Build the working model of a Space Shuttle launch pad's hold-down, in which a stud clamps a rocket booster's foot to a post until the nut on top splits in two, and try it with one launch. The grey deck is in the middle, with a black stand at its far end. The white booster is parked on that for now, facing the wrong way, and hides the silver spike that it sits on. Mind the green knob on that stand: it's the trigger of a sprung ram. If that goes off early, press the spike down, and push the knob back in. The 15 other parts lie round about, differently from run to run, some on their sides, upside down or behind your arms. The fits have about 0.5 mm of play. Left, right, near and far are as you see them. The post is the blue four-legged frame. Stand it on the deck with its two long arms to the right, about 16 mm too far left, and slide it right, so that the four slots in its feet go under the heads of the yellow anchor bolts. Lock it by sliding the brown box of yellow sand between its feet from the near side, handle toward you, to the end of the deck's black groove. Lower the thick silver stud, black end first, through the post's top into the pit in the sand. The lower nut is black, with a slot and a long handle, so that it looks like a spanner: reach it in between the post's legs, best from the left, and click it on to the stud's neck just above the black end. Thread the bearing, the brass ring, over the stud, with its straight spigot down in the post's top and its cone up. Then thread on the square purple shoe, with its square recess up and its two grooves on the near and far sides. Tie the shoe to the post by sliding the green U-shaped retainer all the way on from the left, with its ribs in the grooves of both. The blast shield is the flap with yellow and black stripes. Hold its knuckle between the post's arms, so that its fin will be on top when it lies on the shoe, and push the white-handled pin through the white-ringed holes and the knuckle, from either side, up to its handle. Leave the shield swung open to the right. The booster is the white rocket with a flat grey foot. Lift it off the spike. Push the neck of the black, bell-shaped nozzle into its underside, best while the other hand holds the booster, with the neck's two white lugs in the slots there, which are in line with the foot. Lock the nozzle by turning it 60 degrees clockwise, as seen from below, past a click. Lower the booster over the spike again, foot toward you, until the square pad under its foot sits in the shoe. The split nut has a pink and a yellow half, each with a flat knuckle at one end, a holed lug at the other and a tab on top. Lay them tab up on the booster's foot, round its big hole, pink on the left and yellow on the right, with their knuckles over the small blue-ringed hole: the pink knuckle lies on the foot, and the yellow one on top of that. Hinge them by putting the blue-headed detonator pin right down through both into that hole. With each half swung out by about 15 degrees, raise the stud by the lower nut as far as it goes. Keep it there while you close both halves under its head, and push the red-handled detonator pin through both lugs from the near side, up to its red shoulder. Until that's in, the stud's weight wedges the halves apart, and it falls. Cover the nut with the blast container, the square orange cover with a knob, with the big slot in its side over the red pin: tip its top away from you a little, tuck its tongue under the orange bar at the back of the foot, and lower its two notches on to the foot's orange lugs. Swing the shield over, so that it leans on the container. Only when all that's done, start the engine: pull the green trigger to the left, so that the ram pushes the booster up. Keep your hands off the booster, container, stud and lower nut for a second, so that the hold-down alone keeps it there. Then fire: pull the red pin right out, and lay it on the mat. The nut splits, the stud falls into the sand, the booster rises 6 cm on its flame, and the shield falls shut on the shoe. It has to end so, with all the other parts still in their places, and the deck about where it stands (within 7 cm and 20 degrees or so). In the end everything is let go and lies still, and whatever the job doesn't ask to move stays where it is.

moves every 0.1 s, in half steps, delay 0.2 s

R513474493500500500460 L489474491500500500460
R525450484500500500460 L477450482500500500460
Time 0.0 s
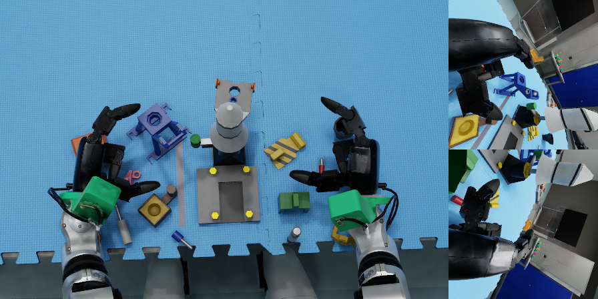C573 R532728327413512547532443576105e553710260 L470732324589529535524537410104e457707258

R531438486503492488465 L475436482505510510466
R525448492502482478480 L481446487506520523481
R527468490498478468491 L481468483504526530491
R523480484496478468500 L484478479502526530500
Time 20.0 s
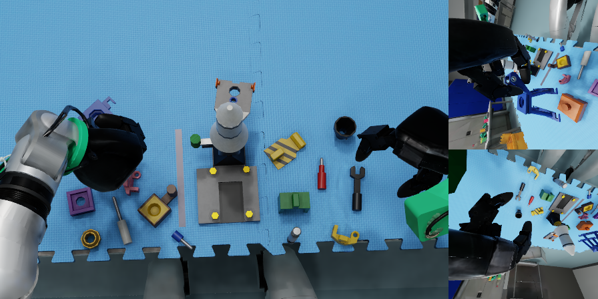C573 R554711307467593482423484561062e581690255 L458710319496569572440441553014e443658265

L535484459496454500490
L539496457494452500490
L557500466496454498490
L568500471500454496490
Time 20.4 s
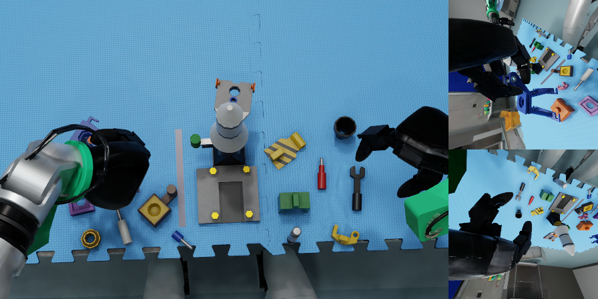C573 R554711307467593482423484561062e581690255 L460705310477570568427442536014e439652258

L578506480500458496490
L579514486500460496490
L569516495502466496490
L566520501504470496490
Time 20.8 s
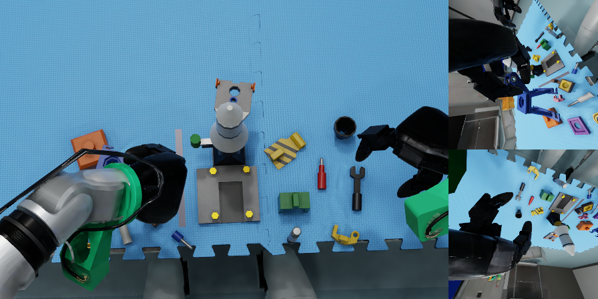C573 R554711307467593482423484561062e581690255 L471706304462572558420443518014e440652258

L568522509504472498490
L573526511504474498490
L547512516506480498490e530528534
L545516519508486499490e530532532
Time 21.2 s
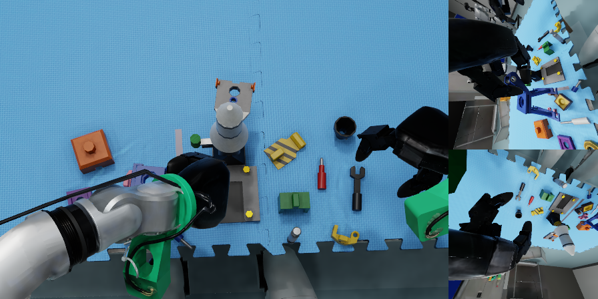C573 R554711307467593482423484561062e581690255 L484712302454573550417444506014e445654266

L554524526508490499490
L548514528510494499490
L542516529508492499490
L544520529508492499490
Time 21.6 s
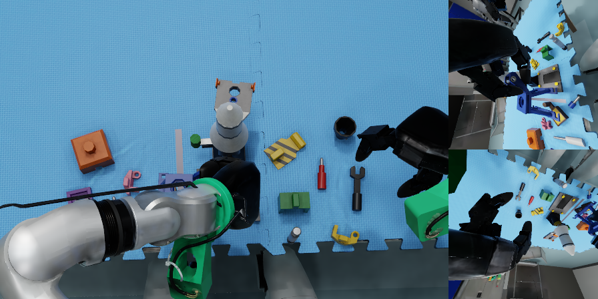C573 R554711307467593482423484561062e581690255 L493718302451574546417445502014e452660272

L538516525508496499490
L534512525508496499490
L532510526508494499490
L536514525508496499490
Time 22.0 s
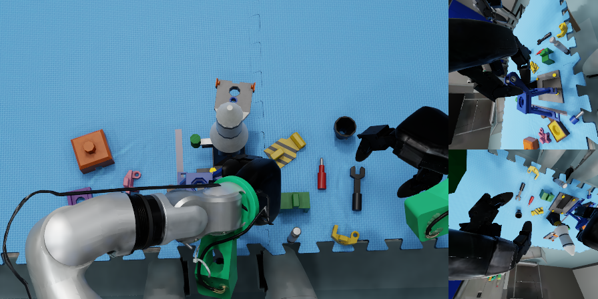C573 R554711307467593482423484561062e581690255 L500722304450574545417445499014e459664276

L526508522508496499490
L519508519508498501490
L511508519508498501490
L509510517506498500490
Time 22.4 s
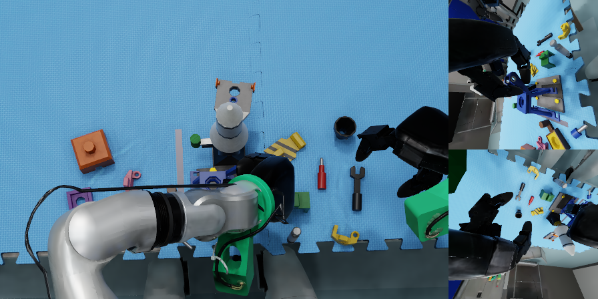C573 R554711307467593482423484561062e581690255 L505725305450574545416445497014e464667278

L507510517508498501490
L511510517508500501490
L509508517508500499490
L507504517508500499490
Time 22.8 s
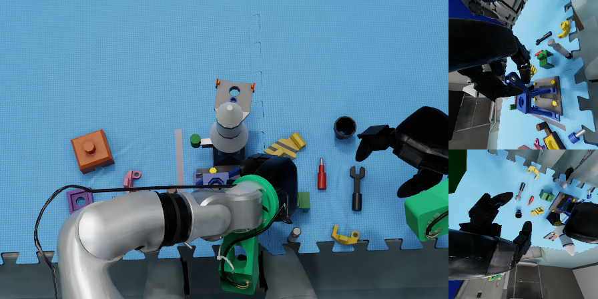C573 R554711307467593482423484561062e581690255 L506728305449574543417445496014e466669278

L505500516508500501490
L505496514508502501490
L505494514508502501490
L503494514508502501490
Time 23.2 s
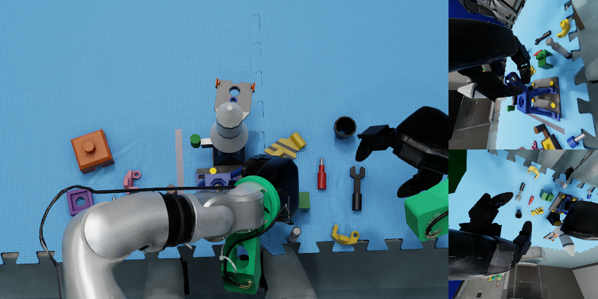C573 R554711307467593482423484561062e581690255 L507730305449574543416445496014e467671278

L503494512508502501490
L503494512506502500490
L503494512506502500490
L505494512506502500490
L503494512506500500490
L503494512506500500490
L503494510506502500490
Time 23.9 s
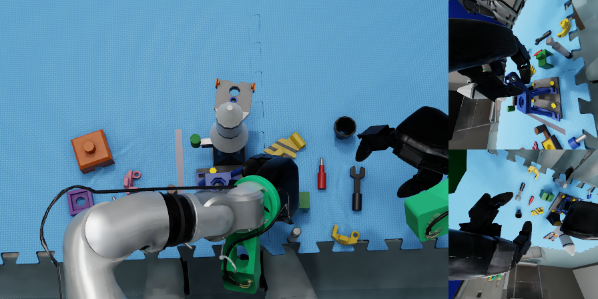C573 R554711307467593482423484561062e581690255 L507730306449574544416445496014e467671278

L503494512506502500490
L503494510506502500490
L505492514510502499490
L507490517514502499490
L507490517514502499490
L505492514510502501490
L505494512508502501490
L505494512508502501490
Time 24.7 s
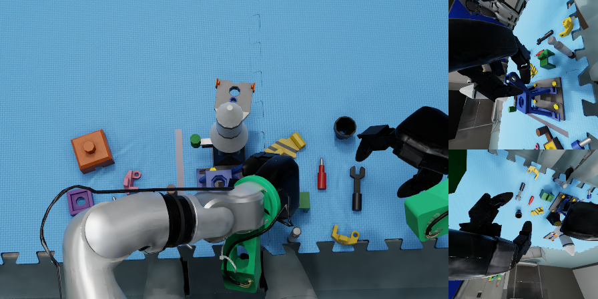C573 R554711307467593482423484561062e581690255 L507730306450573546416446494014e467671278

L505494512508502501490
L505494512508502501490
L505494510506502500490
L503494510506502500490
L505494510506502500490
L505494510506502500490
L503494510506502500490
L503492512506502500490
L505494510506502500490
L505494510506502500490
L505492512508502501490
L503492512506502500490
L505492514508502501490
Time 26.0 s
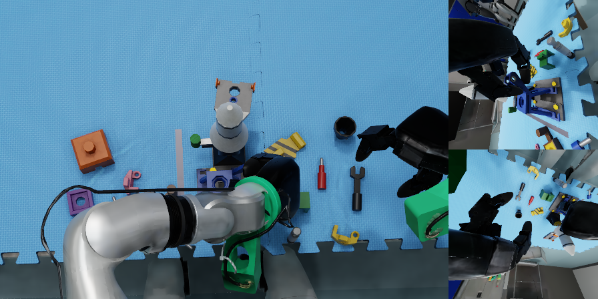C573 R554711307467593482423484561062e581690255 L507730306450573546416446495014e467671278

L505492514508502499490
L505492514508502499490
L505492514508502501490
L505492514508502501490
L503492514508502501490
L503492514508500501490
L503492512508502501490
L503492512508502501490
L503492512508502501490
L503492514508500501490
L503492514508500501490
L503494510
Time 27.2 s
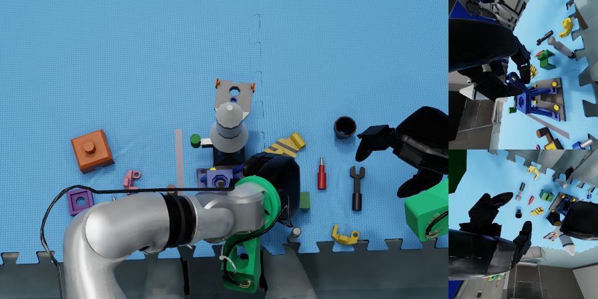C573 R554711307467593482423484561062e581690255 L507730307451573547416446495014e467671278

L503494510
L503494508
L503494508
L503494508
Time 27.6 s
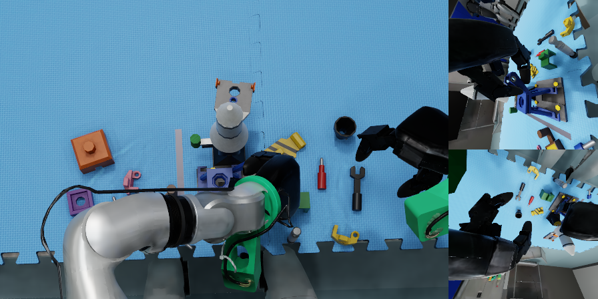C573 R554711307467593482423484561062e581690255 L507730307450573547416446494014e467671278

L503494508
L503494508
L503494508
L503496508
L504496506
L504496502
L502496502
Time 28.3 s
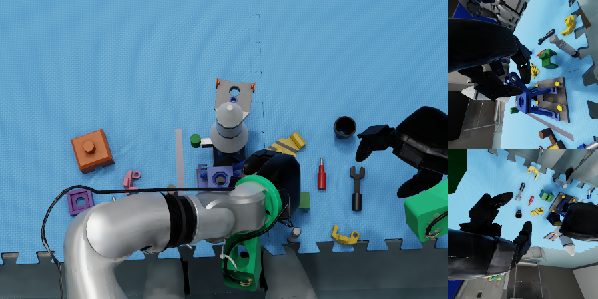C573 R554711307467593482423484561062e581690255 L507730308450572549416446494014e467671278

L502496502
L502498502
L502498502
L502496502
L502496502
hold
L502498502
L502498502
L502498500
L502498498498502500490
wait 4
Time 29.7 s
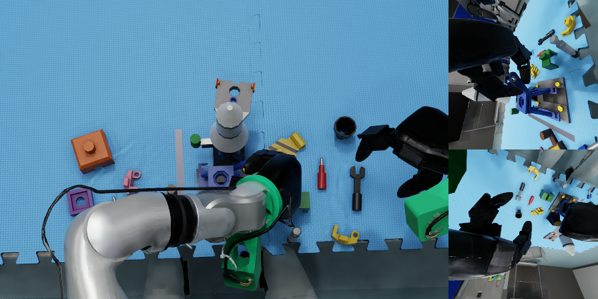C573 R554711307467593482423484561062e581690255 L508729308450572549416446494014e467671278

L500504498
L500510496498498498490
L498514496
L498518496
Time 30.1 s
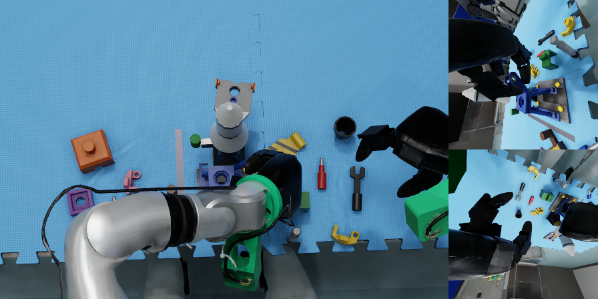C573 R554711307467593482423484561062e581690255 L508729308451572549416446495014e467671278

L498516496
L500516498
L504510500
L508508501
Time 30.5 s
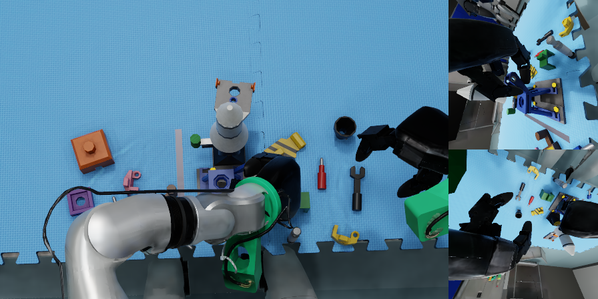C573 R554711307467593482423484561062e581690255 L508731307451573548415447494014e467672278

L512504501
L514504501
L518504499
L520502499
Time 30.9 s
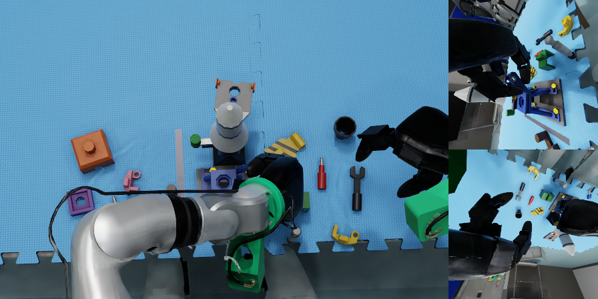C573 R554711307467593482423484561062e581690255 L509732307450572548416446494014e469673278

L518500499
L514500499
L510498499
L510498499
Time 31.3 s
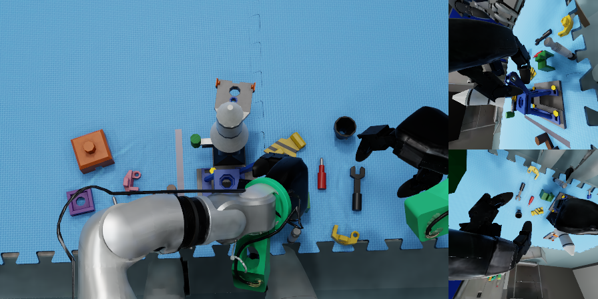C573 R554711307467593482423484561062e581690255 L510733307449571548417445494014e471674278

L510498499
L510500499
L510500499
L510498499
L510498497
L508500497
L508500499
L508498499
L508500499
L510500497
L508498499
L510500499
L512498501
L512498501
L510500499
L510498499
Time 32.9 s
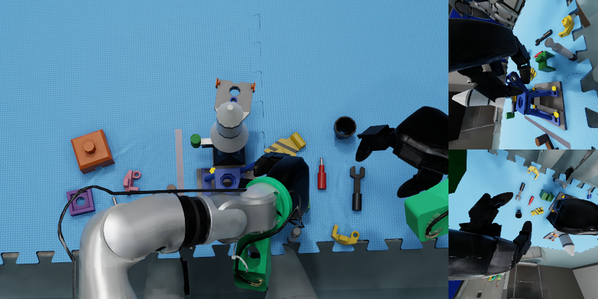C573 R554711307467593482423484561062e581690255 L511733308449572548417445494014e471674278

L510498499
L508500499
L510498499
L510498499
L508500499
L508498499
L508498499
L508500499
L510500499
L508498499
L508500499503502492491
L508500497507504486491
L508500499507502488491
L508500499505504492491
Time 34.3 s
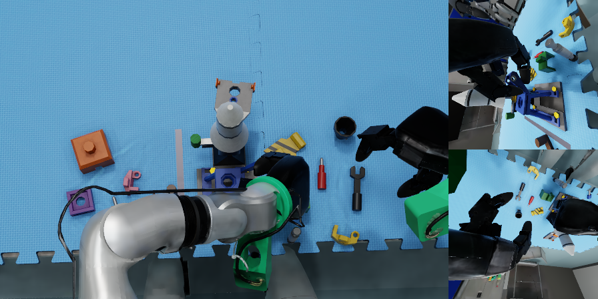C573 R554711307467593482423484561062e581690255 L511733308450572548416446493014e471674278

L508500499502502496491
L508500499
L508500499
L508500499
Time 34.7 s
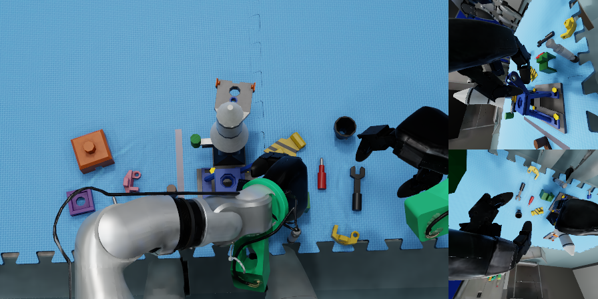C573 R554711307467593482423484561062e581690255 L511733308452573549415449492014e469674278

L508500499
L508500499
L506500498
L506500498
L504500498
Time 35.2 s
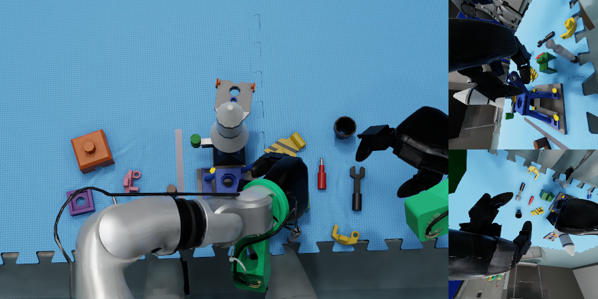C573 R554711307467593482423484561062e581690255 L511733308452573549414449492014e469674278

hold
L504500498
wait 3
L504500498
hold
hold
L496498500502502494491
L490496499503502490491
L486496499505500488491
L486496499505500490491
L484496501505500490491
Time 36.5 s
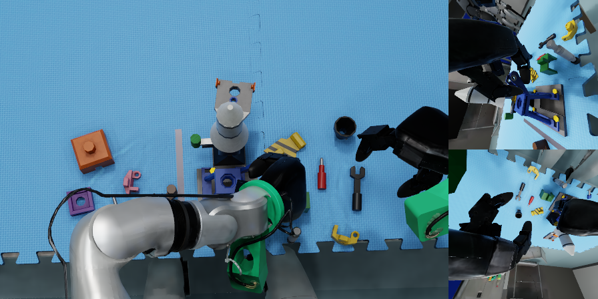C573 R554711307467593482423484561061e581690255 L510732308456574551412453492014e467674278

L482494503505500490491
L486500501504498494491
L490502501
L492504503
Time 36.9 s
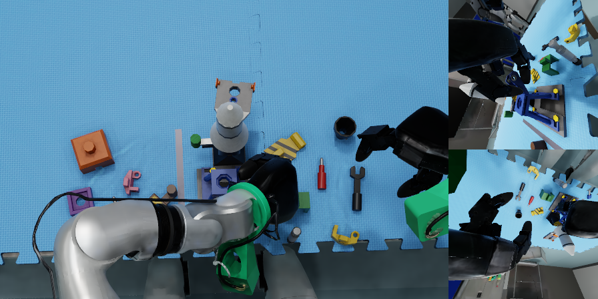C573 R554711307467593482423484561061e581690255 L509732307462576552409460492014e463674277

L492502503
L492502503
L492502501
L492502503
L492502503
L492502503
L492502503
L492502503
L494502502
L494502502
L494500502
L496502500
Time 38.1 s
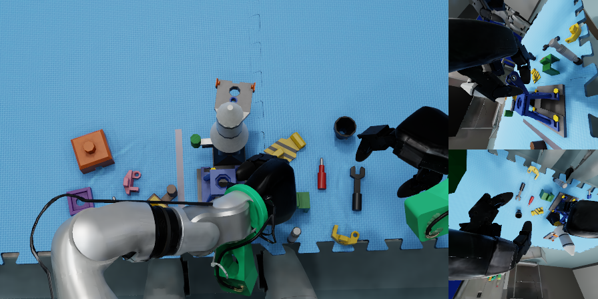C573 R554711307467593482423484561061e581690255 L508732307462576553408461491014e462675277

L496502500
L494500502
L496502500
L496502500
L494500502
L496502500
L496502500
L496504502
L496508500496500502491
L496506500
L496504498
L496504498
L496504498
L496502498
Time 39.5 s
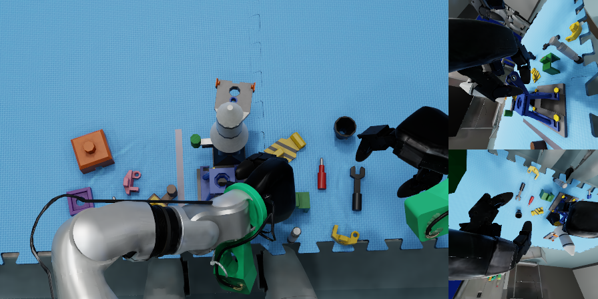C573 R554711307467593482423484561061e581690255 L508732308462576553409460491014e462675277

L496502498
L498502498
L496502498
L496502498
L498502496
L496502498
L496502498
L496502498
L496504496
L496504496498496502491
L496504496
L496504496
L496504496
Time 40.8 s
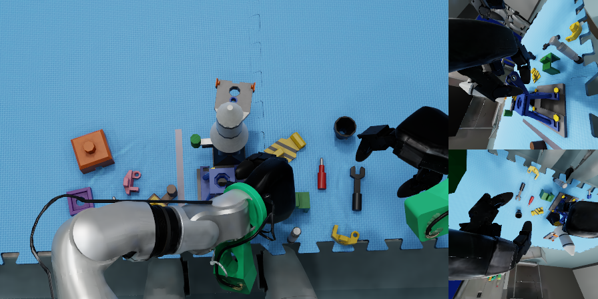C573 R554711307467593482423484561061e581690255 L508732308462576553408461491014e462675277

L496504496
L496504496
L498502498
L498502498
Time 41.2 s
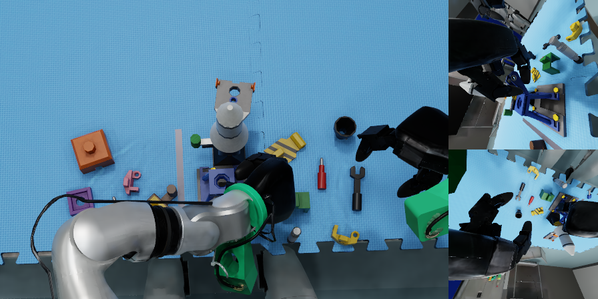C573 R554711307467593482423484561061e581690255 L508732308462576553409460490014e463675277

L498502498
hold
hold
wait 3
L502502498
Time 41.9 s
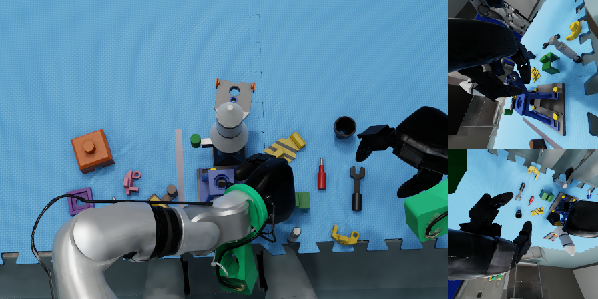C573 R554711307467593482423484561061e581690255 L508733307461576552409460490014e463675277

L506502496
L504502496
hold
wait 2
L498500502
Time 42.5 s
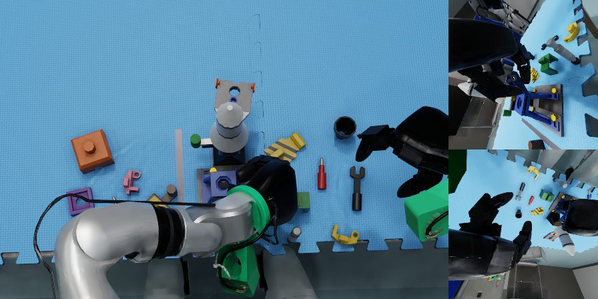C573 R554711307467593482423484561061e581690255 L509733307461576552409460491014e463676277

L500500504
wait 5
L504500498
L510500499
L512500499
L514500501
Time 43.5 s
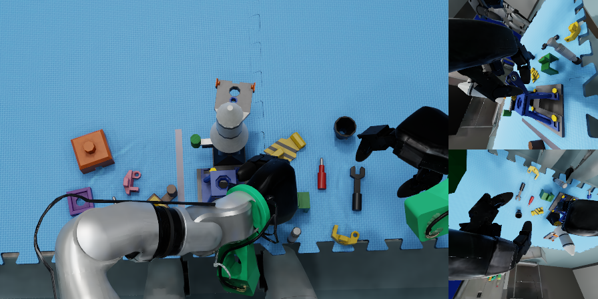C573 R554711307467593482423484561061e581690255 L509733307461576552409460490014e463676277

L514500501
L514500501
L508500501
hold
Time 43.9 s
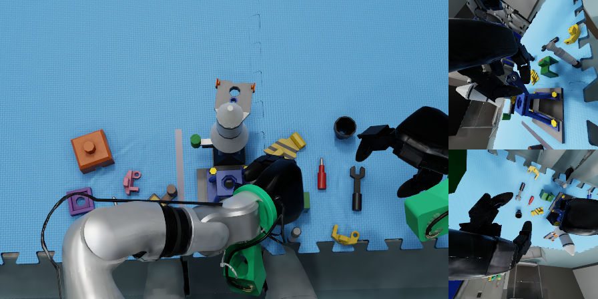C573 R554711307467593482423484561061e581690255 L511733307461576552409460491014e465676278

hold
hold
L500500498500500500532
L500500500500500500532
L500498500500500500524
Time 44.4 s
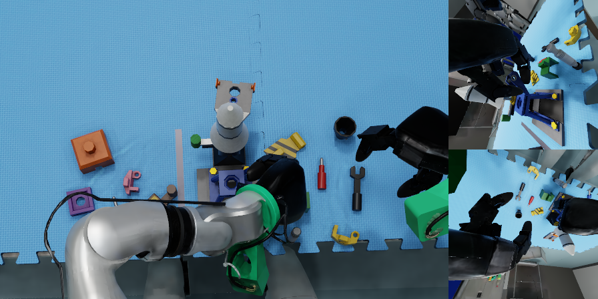C573 R554711307467593482423484561061e581690255 L512733307461576552409460490015e466676278

L500498500500500500516
L500500500500500500511
L500498502500500500509
L500498502500500500507
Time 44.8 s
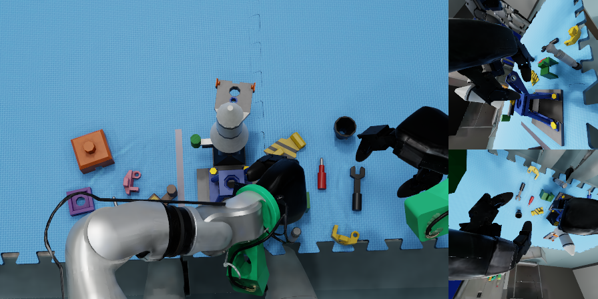C573 R554711307467593482423484561061e581690255 L512733307461576552409460490032e466676278

L500498500500500500506
L500498502502500500506
L500498502502500500505
L500498502502500500505
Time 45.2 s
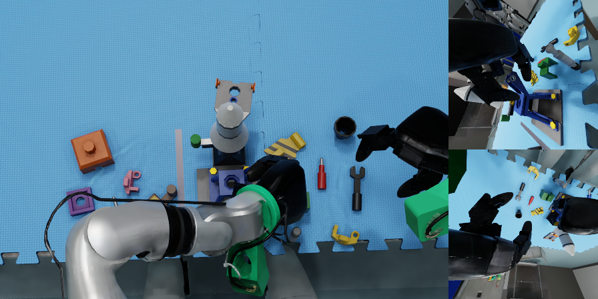C573 R554711307467593482423484561061e581690255 L512733307461576552409460491034e466676278

L500498502500500500505
L498498502500500500505
L500498502500500500505
L500498502502500500505
L498498502502500500505
L498498502502500500505
L498498504502498500505
L498498504502498500505
L498498502500500500505
L498498502500500500505
L498498502500500500505
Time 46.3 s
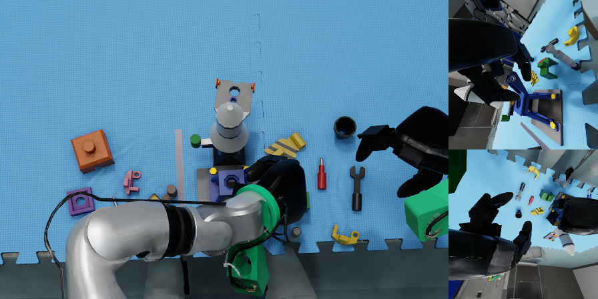C573 R554711307467593482423484561061e581690255 L512733307461576552409460491035e466676278

L500498504502500500505
L500498504502500500505
L511474487502498500496
L522452470
L511446461501486490500
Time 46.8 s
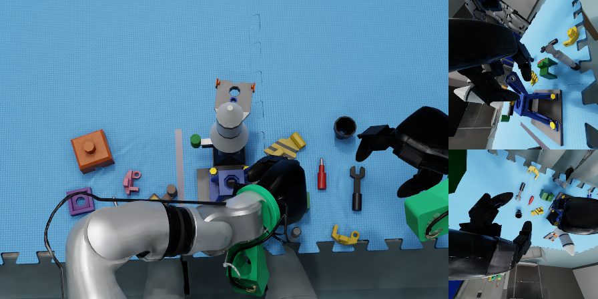C573 R554711307467593482423484561061e581690255 L512733307461576552409459491035e466676278

L489454463497472482500
L476464470498464476500
L476472474498464474500
L477478482500464472500
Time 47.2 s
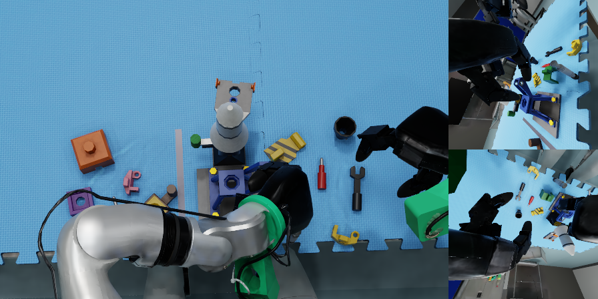C573 R554711307467593482423484561061e581690255 L513726302460578549409463484035e464673278

L479480486500464472500
L477482490500462472500
L477484492500464474500
L474486494502464472500
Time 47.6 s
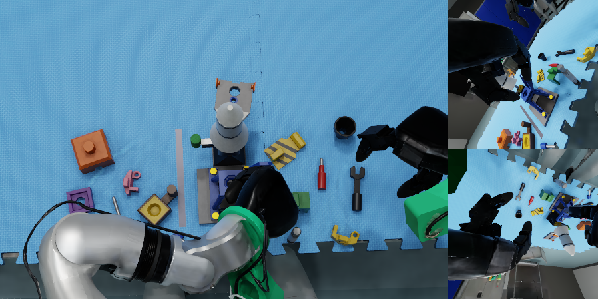C573 R554711307467593482423484561061e581690255 L507722297463586536411477462035e458676276

L474488496502464474500
L476490496502462472500
L476492498502462472500
L474496500500464472500
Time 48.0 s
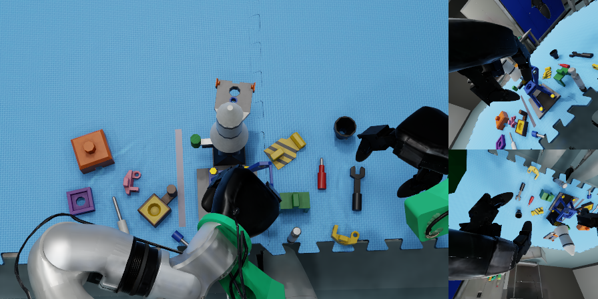C573 R554711307467593482423484561061e581690255 L502721296468591527419489442035e454680273

L474496502502464474500
L474496504502464474500
L476496504502464472500e482544473
L476500504502464472500e480550466
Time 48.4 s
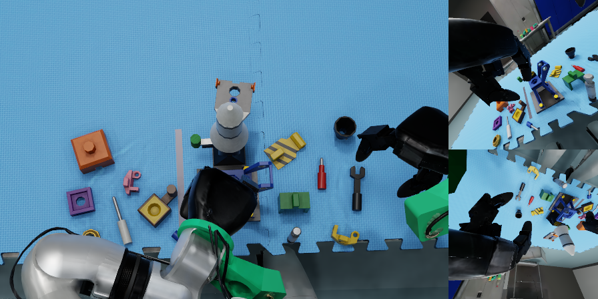C573 R554711307467593482423484561061e581690255 L497722296476595519434498425035e451684271

L475498510504462472500
L475496514506462474500
L473500512504462474500
L471504512504464474500e491546457
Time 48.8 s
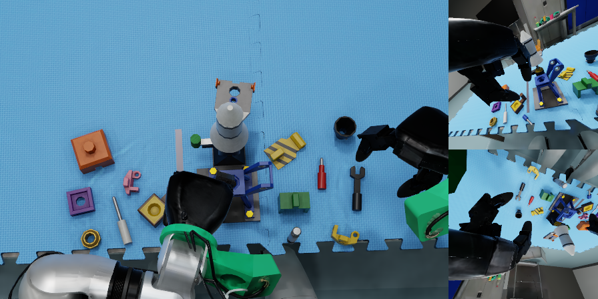C573 R554711307467593482423484561061e581690255 L492724296488598512454505412035e449692265

L471506514504464474500e494552451
L470504520506464474500
L474504522506464476500
L474510520504464476500
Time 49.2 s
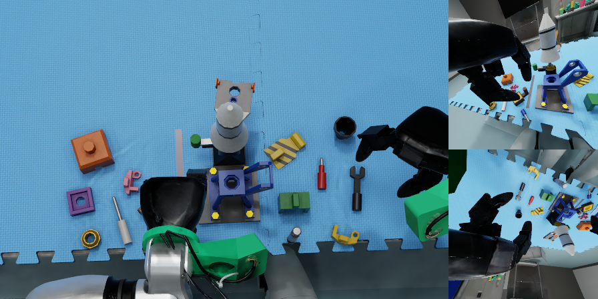C573 R554711307467593482423484561061e581690255 L487727297500600509478509403035e448700258

L473516518500464476500e520546453
L470520520500464474500e526548448
L468518524502464476500
L468518530506464478500
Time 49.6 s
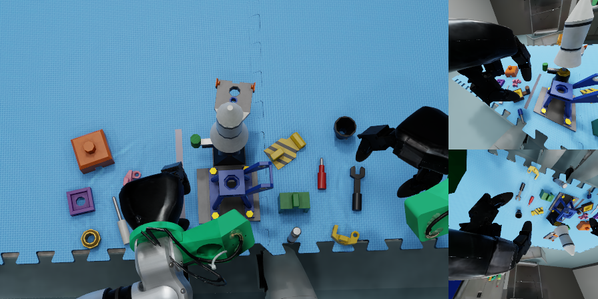C573 R554711307467593482423484561061e581690255 L483731299514599509502509400035e450707251

L470526528502464478500
L476530526499470480500
L480528525501476484500
L482526521501482488500e533514488
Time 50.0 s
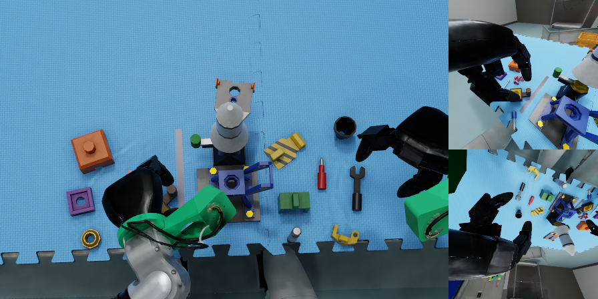C573 R554711307467593482423484561061e581690255 L477735304525596514527507404035e456713245

L495518512501490492500
L499514510
L502512506504500500500
L508514505502502500500
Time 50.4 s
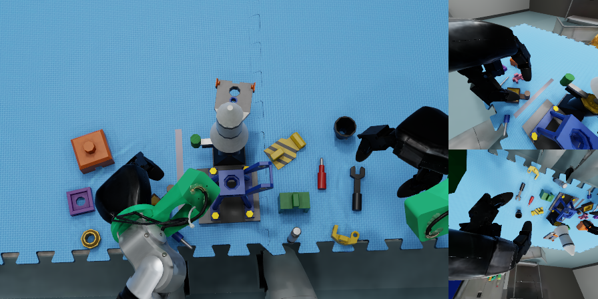C573 R554711307467593482423484561061e581690255 L474740308531594516540503408035e461716243

L514514503502502498500
L512512503
L512510503
L512508501502504500500
